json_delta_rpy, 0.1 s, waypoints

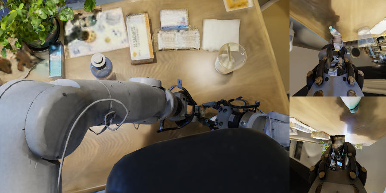R 253 -181 103, 45 55 -70, -86 49 -17, 35. L 263 -140 152, -11 -56 -82, 96 -28 6, 22. Camera 187 20 1059, 16 -4 -99, -22 -97 0

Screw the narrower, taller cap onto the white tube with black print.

{"right": {"position": {"x": -0.2, "y": -0.3, "z": -0.4}, "rotation": {"roll": -0.5, "pitch": 0.6, "yaw": 0.0}, "grip": 0.21}, "left": {"position": {"x": 3.1, "y": 7.6, "z": 14.4}, "rotation": {"roll": -0.3, "pitch": -0.1, "yaw": -0.4}, "grip": 0.33}}
